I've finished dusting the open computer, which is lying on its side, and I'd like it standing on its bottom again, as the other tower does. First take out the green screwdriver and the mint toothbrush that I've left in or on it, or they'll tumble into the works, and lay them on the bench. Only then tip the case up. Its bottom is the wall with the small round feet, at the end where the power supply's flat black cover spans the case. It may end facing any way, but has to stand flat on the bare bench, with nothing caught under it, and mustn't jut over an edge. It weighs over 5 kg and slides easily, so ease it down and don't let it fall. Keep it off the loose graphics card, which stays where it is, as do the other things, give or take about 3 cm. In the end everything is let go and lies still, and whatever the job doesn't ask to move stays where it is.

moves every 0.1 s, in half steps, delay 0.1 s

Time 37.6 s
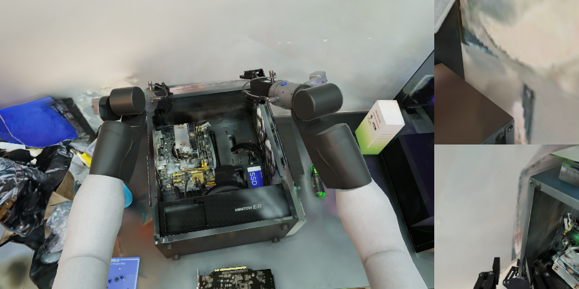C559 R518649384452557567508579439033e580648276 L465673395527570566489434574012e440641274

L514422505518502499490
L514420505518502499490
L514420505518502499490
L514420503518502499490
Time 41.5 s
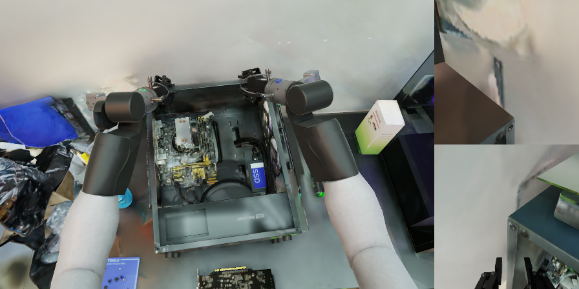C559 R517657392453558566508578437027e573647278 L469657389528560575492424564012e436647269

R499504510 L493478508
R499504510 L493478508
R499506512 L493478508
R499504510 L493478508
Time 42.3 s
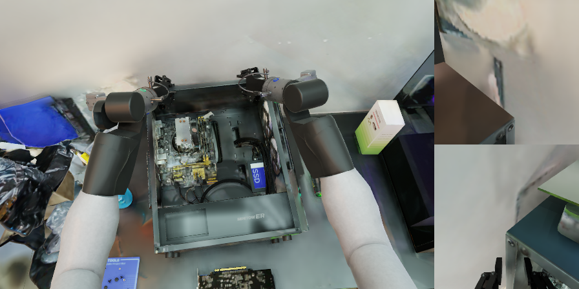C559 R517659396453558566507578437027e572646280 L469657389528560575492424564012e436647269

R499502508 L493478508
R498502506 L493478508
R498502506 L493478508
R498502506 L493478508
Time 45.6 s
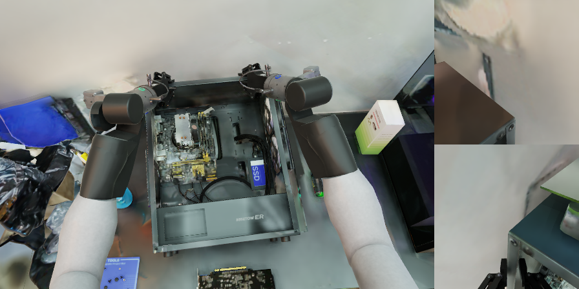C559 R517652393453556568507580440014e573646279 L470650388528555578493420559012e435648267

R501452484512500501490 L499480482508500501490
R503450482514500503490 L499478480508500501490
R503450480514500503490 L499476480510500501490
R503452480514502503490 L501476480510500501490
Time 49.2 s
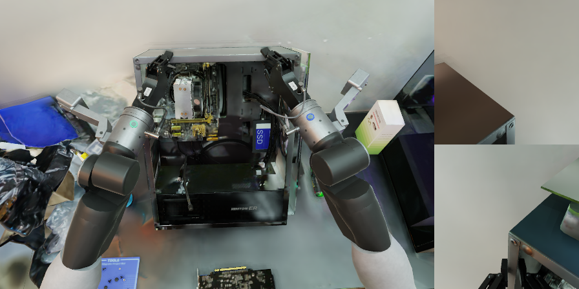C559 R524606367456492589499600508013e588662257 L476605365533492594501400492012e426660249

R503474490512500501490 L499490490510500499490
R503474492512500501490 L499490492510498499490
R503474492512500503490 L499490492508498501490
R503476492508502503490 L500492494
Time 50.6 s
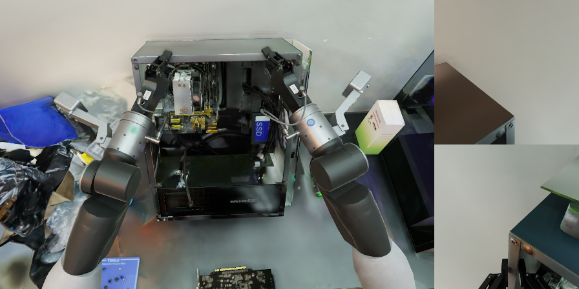C559 R524604366456487589499599515012e588663255 L476603363532487594501401486012e425661247

R502490500
R502490500
R502492500
R503490490504502502490 L501500490502500500490
R505490480506502502490 L501498480504500500490
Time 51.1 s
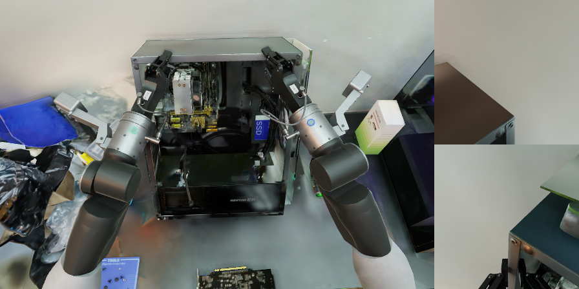C559 R524604365456486589499599515012e589663255 L476603363532486594501401485012e425661245

R504490472508500501490 L502500474506502500490
R502492470510500501490 L500502472508502499490
R502494468510500501490 L500502470506500500490
R502494474508500501490 L499504478504500500490
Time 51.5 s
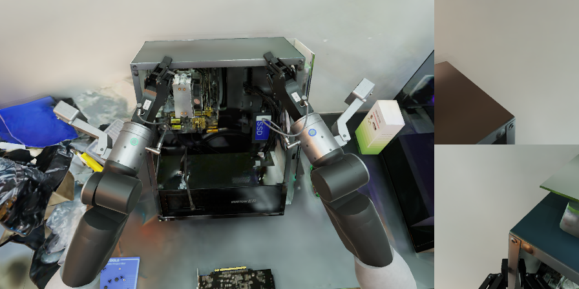C559 R524603360456481588499598520012e590665251 L477602357532481593501402479012e424663241

R500496474508500501490 L499506478504500500490
R500498470508500501490 L498506474506500502490
R502500468508500501490 L498508472506500502490
R501500478 L497508482
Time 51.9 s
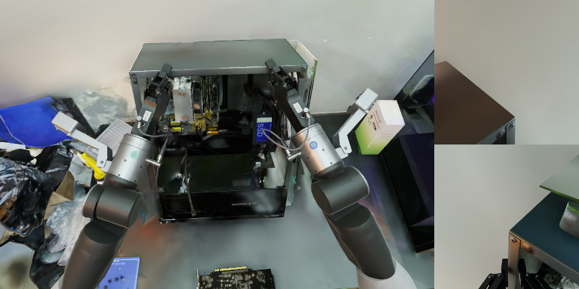C559 R525603355456476587498597526012e591666246 L477602352533476591501404474012e423664236

R501502478506500500490 L497510482502500500490
R500504472508500501490 L497512478504500500490
R500506468508500501490 L496514474506500500490
R501506478 L497514484
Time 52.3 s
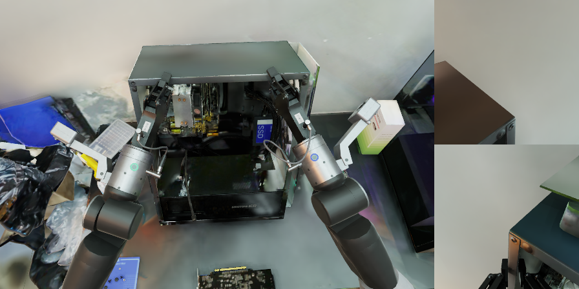C559 R525603350457471585498595531012e593668241 L477602347533471590501405469012e422665231

R501508480504498500490 L497516484500498500490
R500510474506500500490 L497516480502498500490
R500512470508500499490 L496518476504500500490
R499510480 L495518486
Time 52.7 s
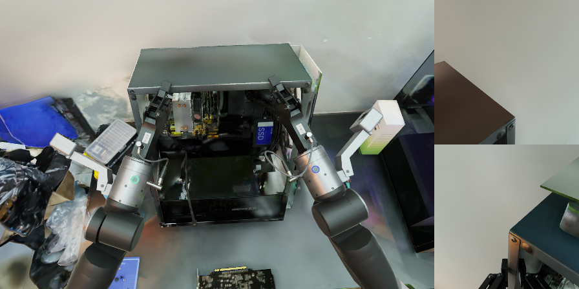C559 R525603345456467584498593536012e594668236 L477602342533466588501407464012e421666226

R499512480502500500490 L495520486500498500490
R500512476504500502490 L497520480502498500490
R500514472506500502490 L496522476502500500490
R499514480 L495520486
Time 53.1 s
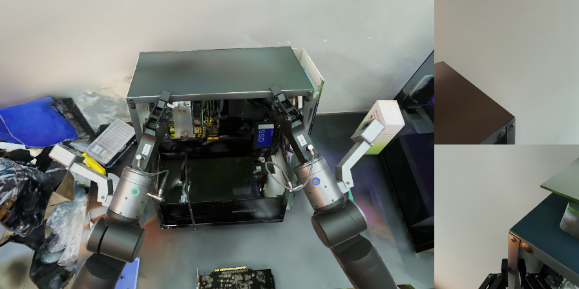C559 R525603340457462582497591541012e596669231 L478602337533462586502409459012e421667220

R499514480502500500490 L495520486500498500490
R500514476504500500490 L495520482502498500490
R500514472506500500490 L497522478502498500490
R501514482 L495520488
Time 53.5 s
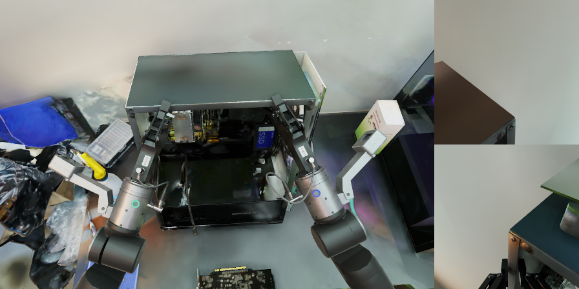C559 R526604335457458580497589545012e597669226 L478603332533458584502411455012e420666215

R501514482502500500490 L495520488500498500490
R500514476504500502490 L495520482502498500490
R500514472504500502490 L495522478502498500490
R499514482 L495520488
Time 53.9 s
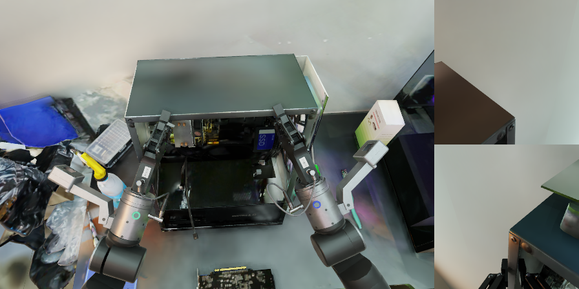C559 R526605331457454578497587549012e598668221 L478604327534454582503413450012e419666210

R499514482502500500490 L495520488500498498490
R500514476504500500490 L495520482502500498490
R500514472504500502490 L495522478502500500490
R501512480 L495520486
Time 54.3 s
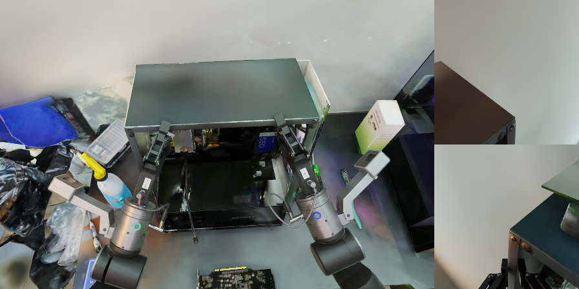C559 R526606326457451576497585553012e600667216 L478605323534450580502416446012e418665205

R501514480502500500490 L495520486500498500490
R500514476504500500490 L495520482502498498490
R500514472504500502490 L495522478502498498490
R501512482 L495518488
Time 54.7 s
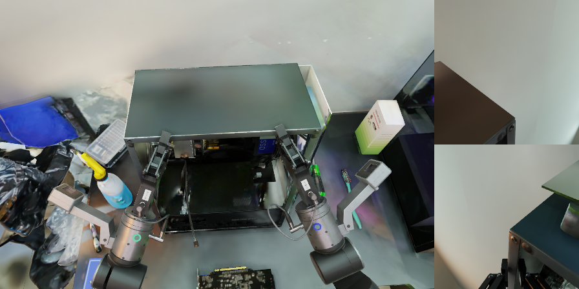C559 R526607321457448573497582557012e601666212 L479606318534447577503418443012e418664200

R501512482502500502490 L495518488498498498490
R501514478504500500490 L495520484500498498490
R501514478504500500490 L495520482500498498490
R501512480 L495518486500498498490
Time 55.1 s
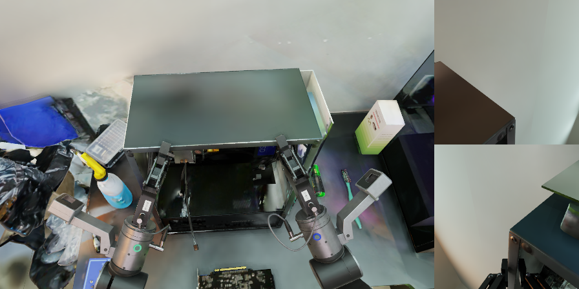C559 R526608317456445571497580560012e602665208 L479607314535444576503420440012e417662196

R503512482502502502490 L495518488
R503512484 L495518488500498498490
R501512486500500502490 L495518490
R501510488500500502490 L495516492498498498490
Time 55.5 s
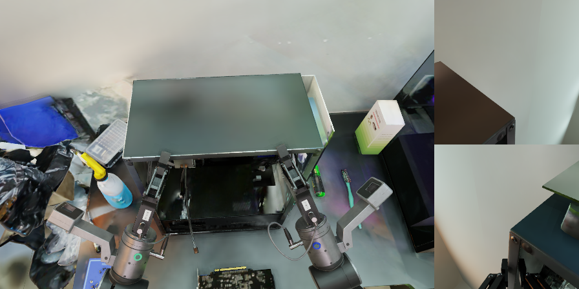C559 R526609314456443569497578562012e602664205 L479608310535442574503422438012e417661193

R501510490 L496516494
R503510490500500502490 L496516496498498498490
R503510490 L496516496
R501510492 L496516496498498498490
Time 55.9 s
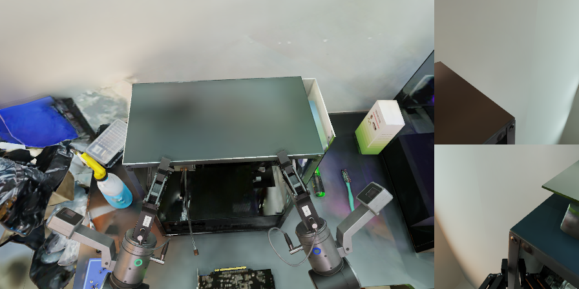C559 R527610311456441568496577564012e603663203 L479609308535441573503423436012e417660191

R501510492500502502490 L496516496
R501510492 L496516496
R502508494 L496514500498498496490
R502508494498500502490 L496514500
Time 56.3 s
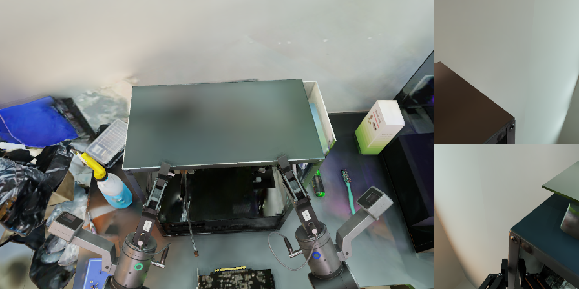C559 R527610310457440567496576565012e603662202 L479609307534440572503424435012e417660189

R502508494 L496514498
R501510492500500502490 L496516496496498498490
R501510492 L496516496
R501510492 L496516498498500498490
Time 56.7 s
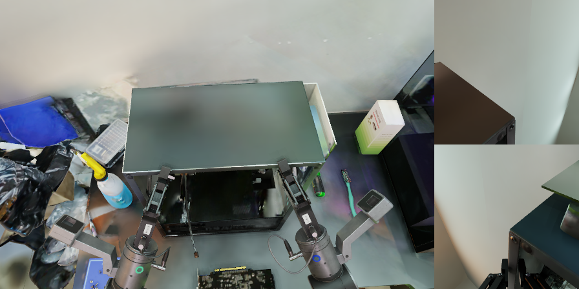C559 R527611308457439566496575566012e603662201 L479610305534439571504425434012e417659188

R501510492500502500490 L496516498
R502508494 L496514498
R502508498 L496514502
R502506500 L496512504
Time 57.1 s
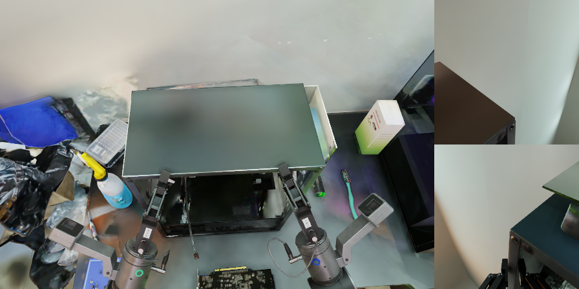C559 R527611307457438566497574567012e603661200 L479610304535438570503426433012e416659188

R502506500 L496512504
R502506500 L496512504
R502506502 L496512506
R502506502 L496512506
R502506502 L496512506
R502506502 L496512506
R502508500 L496516504
R500512500 L496520504
R500514500 L496522506
R500514502 L494522506494498498490
R500516504 L495524508494498498490
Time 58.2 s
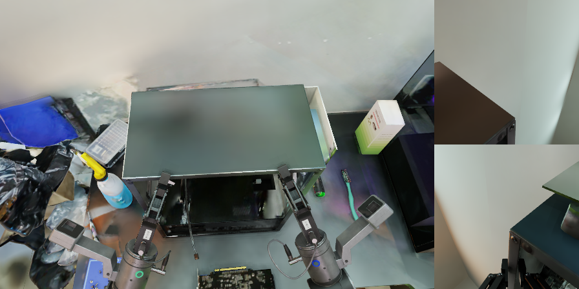C559 R527611306457438565496574568012e603661199 L479611303535437569503427432012e417659187

R500518504 L497528508494498498490
R500520504 L495530508492498497490
R500518504 L495528510490498497490
R500518506494500500490 L495528512490498499490
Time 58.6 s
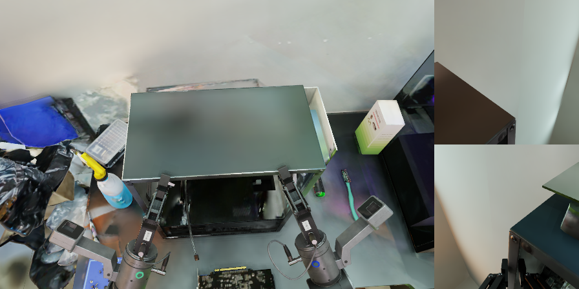C559 R527611306457437565496573568012e603661199 L479610302535436568503428431012e417659187

R500518506494500500490 L495528512490498499490
R500518506494500500490 L497528512490498499490
R500518506494500500490 L497528512490498499490
R500518506494500500490 L495528512490498499490
R500518506494500500490 L495528512490498499490
R501518508494500500490 L497528512490498499490
R499518508494500500535 L495528512490498499534
R498518506494502500535 L495528512490498499534
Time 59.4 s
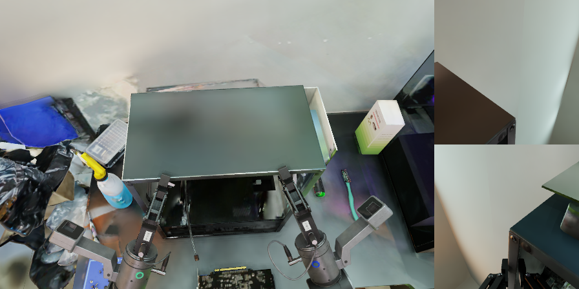C559 R527611306458436564495572569018e603661199 L479610302535435568503428430018e417659187

R498520506492500499527 L497530514488498499527
R494522506492498499508 L501530514490498501508
R496514502 L501522508492500501500
R496508502 L502514504
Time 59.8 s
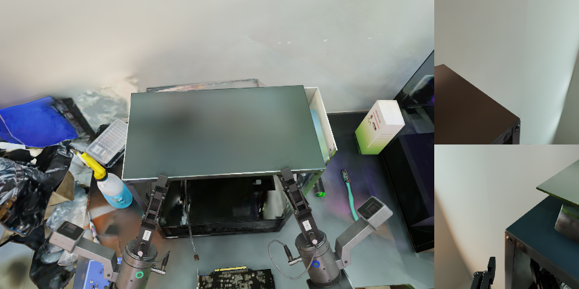C559 R527613306458438566496574567045e603661199 L478612304533437571503426433044e417659187

R498504500 L502508502
L502504502
R503510492 L499510492
R507516486 L495518484
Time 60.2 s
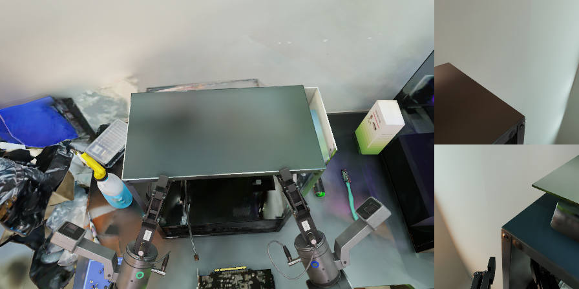C559 R527614306457438566495574567045e604661198 L478614303533438571503425434044e417658186

R511522481 L493522480
R507516488 L491516489
R509516489 L487514489
R513514485 L483514485
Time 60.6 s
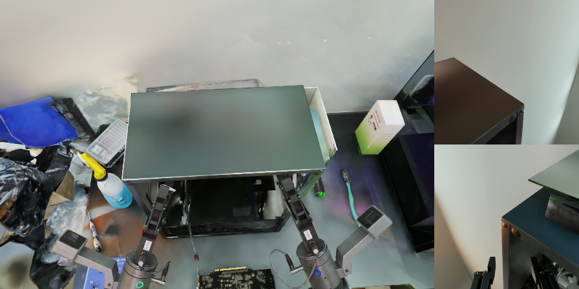C559 R529617303457438566495574567045e605658194 L478617299534438571502425434044e416655182

R515518485 L483516485
R513516485 L485514485
R511514487 L485512487
R511512489 L485510489
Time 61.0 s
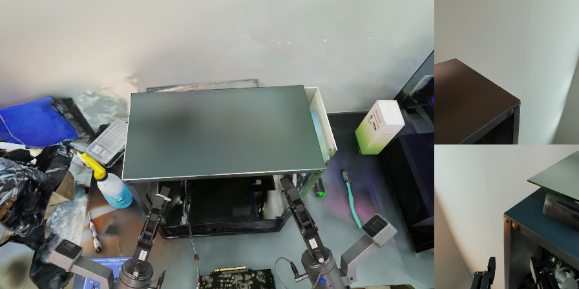C559 R531619299457438566495574567045e607655191 L475620296534438571502425434044e414652179

R513510491 L485508491
R513510491 L485506491
R511508491 L486506493
R510508493 L488506495
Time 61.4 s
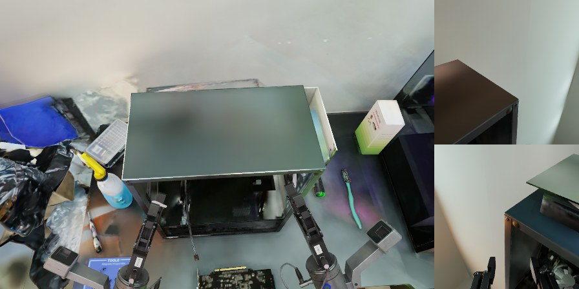C559 R534621298457438566495574567045e608652189 L474621294534439571502425434044e413649177

R508506493 L488506495
R508506493 L490504495
R508506493 L490504495
R508506495 L490502495
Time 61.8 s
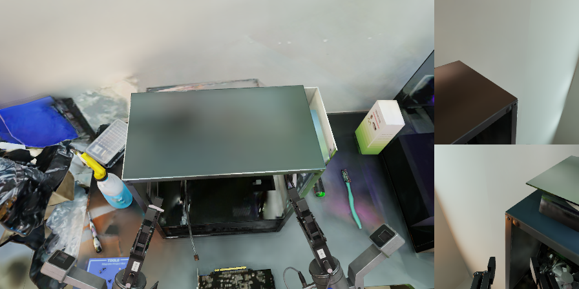C559 R535622296457438566495574567045e609651188 L472622292534439571502425434044e413648175

R508504495 L490504495
R508504495 L490502495
R508504493 L488504497
R508504493 L488502497
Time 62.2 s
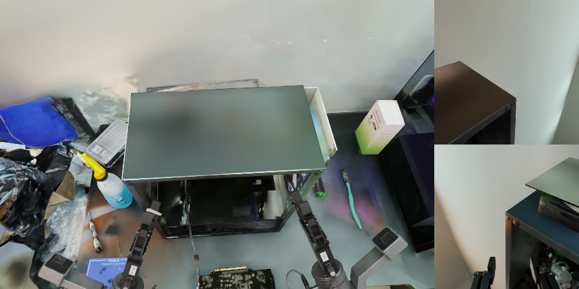C559 R536623295457438566495574567045e610649187 L471623291534439571502425434044e412646174

R508506495 L490504497
R508506495 L492504495
R508506495 L490504495
R504504496 L492502497
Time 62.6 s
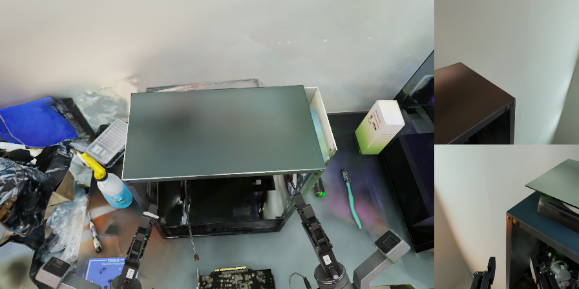C559 R538624294457438566495574567045e610648186 L470624290534439571502425434044e412645173

L494500500
L496498502
L496498502
L496498500
L496498500
L496498502
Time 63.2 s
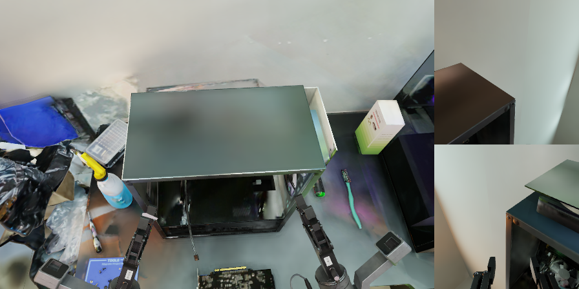C559 R538624294458438566496575566045e610648185 L470624290534439571503425434044e412644173

hold
hold
hold
hold
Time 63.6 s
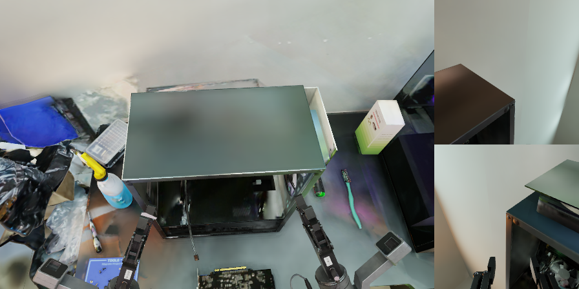C559 R538624294458438566496575566045e610648185 L469624290534439571503425434044e412644173

hold
hold
hold
hold
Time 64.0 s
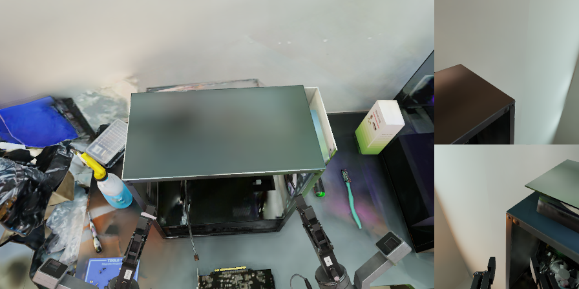C559 R538624294458438566496575567045e610648185 L469624290534439571503425434044e412644173

hold
hold
hold
hold
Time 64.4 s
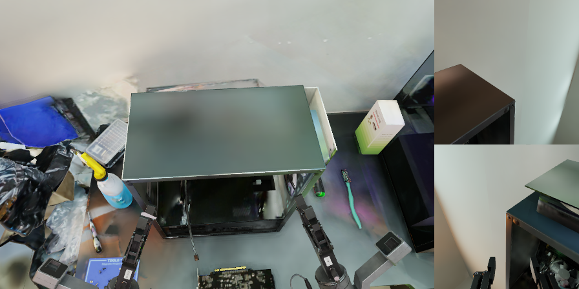C559 R538624294458438566496575567045e610648185 L469624290534439571503425434044e412644173

hold
hold
hold
hold
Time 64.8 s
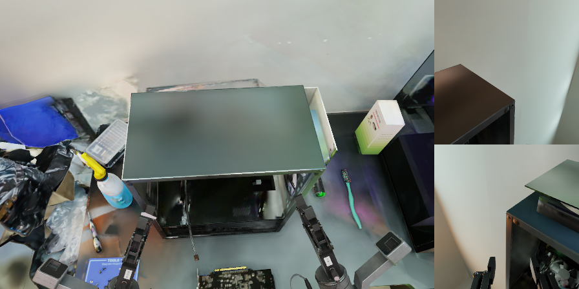C559 R538624294458438566496575567045e610648185 L469624290534439571503425434044e412644173

done
